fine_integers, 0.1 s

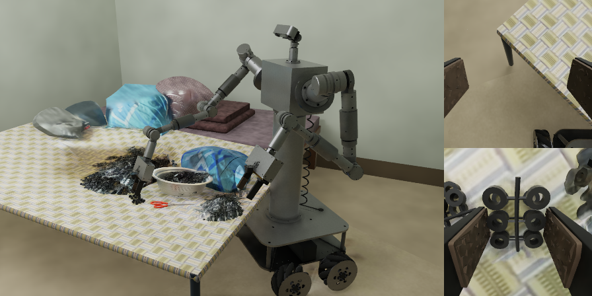R 694 -178 35, 39 10 -92, 15 -99 -4, 42. L 372 439 270, 57 0 -82, 1 -100 1, 78. Camera 890 1615 902, -32 -88 -34, -94 34 0
69447,-17766,3547,-30010,-2175,-6237,4187,37177,43875,26990,29946,275,9294,7800

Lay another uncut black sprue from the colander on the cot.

69448,-17772,3250,-29969,-2130,-6242,3824,37189,43867,27000,29937,284,9292,7800
